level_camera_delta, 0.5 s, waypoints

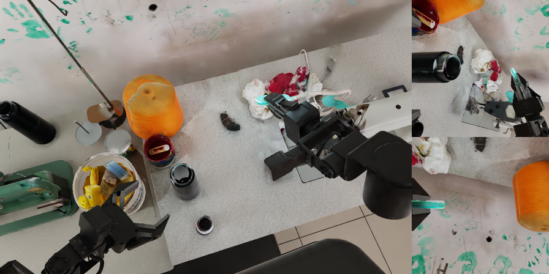R 156 591 304, -48 43 77, -28 -90 33, 9. L -113 620 82, 64 44 63, 71 0 -71, 92. Camera 822, 0 94 34, 100 0 0

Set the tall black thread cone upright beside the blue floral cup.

R507544468514475468491 L500500500500500500501
